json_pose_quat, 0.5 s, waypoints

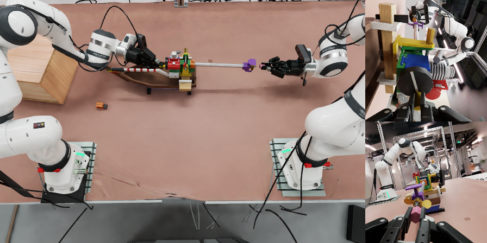R 402 -388 150, 5 100 5, 96 -3 -27, 17. L 402 97 171, -46 -88 9, 16 1 99, 13. Camera -225 8 1027, 37 -1 -93, -2 -100 0
{"right": {"position": [0.402, -0.388, 0.150], "rotation": [0.568, -0.557, -0.403, -0.451], "gripper": 0.017}, "left": {"position": [0.402, 0.097, 0.171], "rotation": [0.702, 0.666, -0.115, -0.226], "gripper": 0.013}}

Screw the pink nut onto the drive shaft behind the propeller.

{"right": {"position": [0.399, -0.388, 0.152], "rotation": [0.568, -0.559, -0.403, -0.449], "gripper": 0.000}, "left": {"position": [0.399, 0.096, 0.172], "rotation": [0.703, 0.663, -0.117, -0.229], "gripper": 0.000}}
